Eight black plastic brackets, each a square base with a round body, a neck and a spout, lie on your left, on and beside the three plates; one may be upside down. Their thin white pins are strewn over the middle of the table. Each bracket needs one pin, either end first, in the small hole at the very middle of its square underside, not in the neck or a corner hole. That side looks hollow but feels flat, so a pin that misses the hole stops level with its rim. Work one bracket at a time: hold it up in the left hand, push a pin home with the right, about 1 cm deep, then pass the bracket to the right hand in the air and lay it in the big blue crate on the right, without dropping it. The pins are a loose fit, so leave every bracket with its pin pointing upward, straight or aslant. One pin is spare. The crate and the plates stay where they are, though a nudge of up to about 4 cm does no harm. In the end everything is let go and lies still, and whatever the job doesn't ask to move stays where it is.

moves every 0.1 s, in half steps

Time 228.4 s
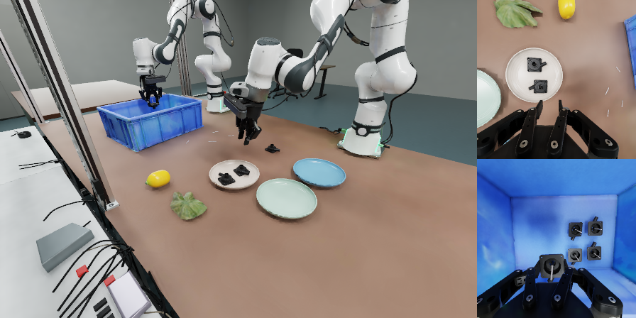C530 R371590568501600497439498421054e443458638 L506592439481597517448475582040e612465467

R479608516506502501490 L500548465466510463500
R481584515506502501490 L497538471473508471500
R483574513506502501490 L493552470478506478500
R486564512 L496564467483506483500
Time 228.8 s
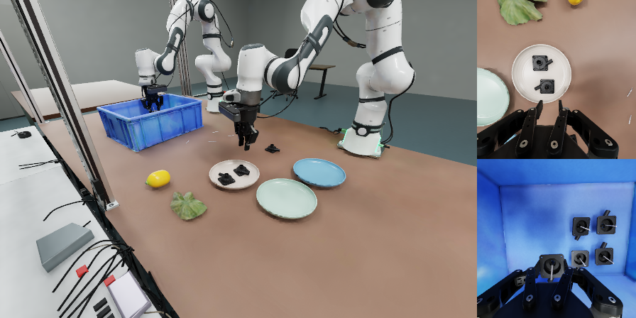C530 R370604569500600498439499421054e443462625 L507599437495600505449493585040e606469468

R486544508 L500552467486504487500
R486538508 L497554471490504490500
R486532508 L491550474491504494500
R487526506 L488538477491504496500
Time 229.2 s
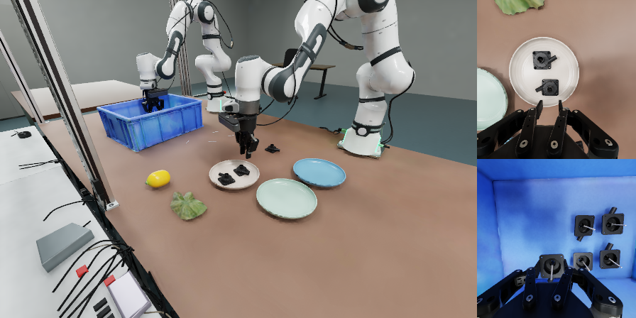C530 R370608569500600499438499421054e442464621 L508606436499600504449496586040e601472468

R487528506 L488532479492504499500
R487532506 L487526483492504499500
R487536506 L487516483494504499500
R487540506 L486508485494504499500
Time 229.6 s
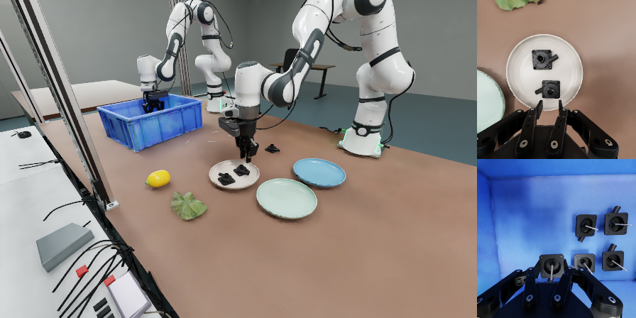C530 R370611570500600498438499421054e442465618 L508611435500600503449497586040e599474468

R484534507 L486504487494504499500
R485532505 L486502487494504499500
R485528505 L486502487494504499500
R485528503 L488502488494504499500
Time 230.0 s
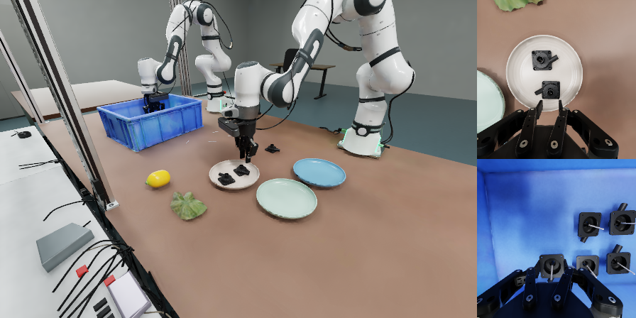C530 R370615570500600499438499421054e441467616 L508611435499600502449498586040e598475468

R485530503 L490502488494504499500
R485530503 L494504491
R485526503 L497502493
R485520503
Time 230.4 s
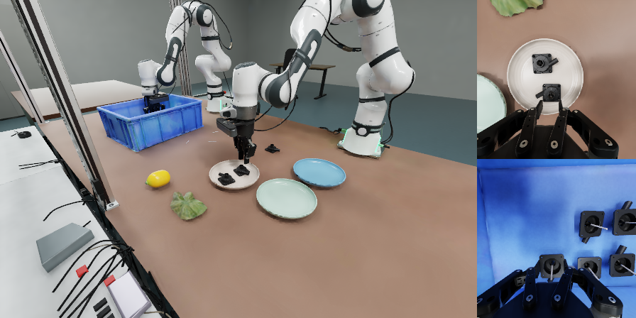C530 R370617570500600499438499421054e441468614 L506612433500600500450500587040e597476468

R487516504
R487512504
R489510504
R493508503
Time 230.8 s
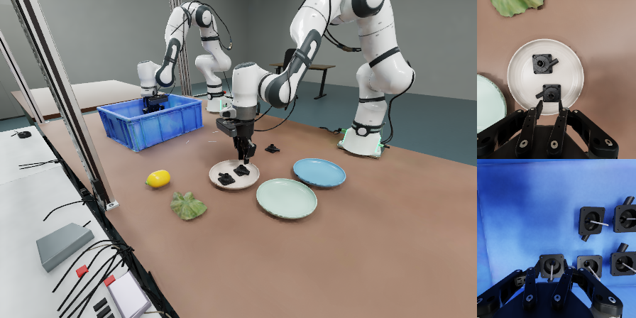C530 R368618570500600499438499422054e440469613 L506612433500600500450500587040e597476468

R498506502
hold
hold
hold
R500504500502500498514 L500502500
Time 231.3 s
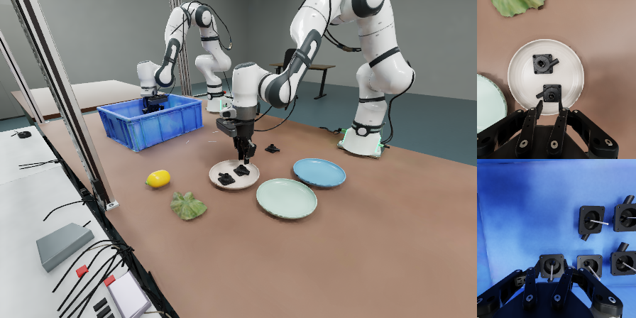C530 R368618570500600499438499422054e439469612 L506612433500600500450500587040e597476468

R500504500502500498512 L498506500
R500504500502500498512 L493516495
R502504500502500498507 L485528491
R504502501 L483536491
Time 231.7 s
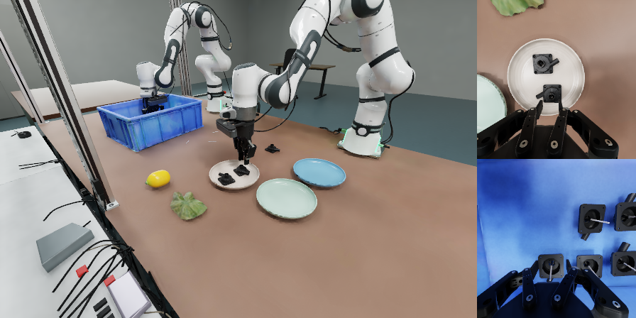C530 R367619570500600500438500422066e439470611 L506613433500600500450500587040e597476468

R506498501 L480540488
R506488499 L481536490
R504482499 L485530493
R504472501 L489520496
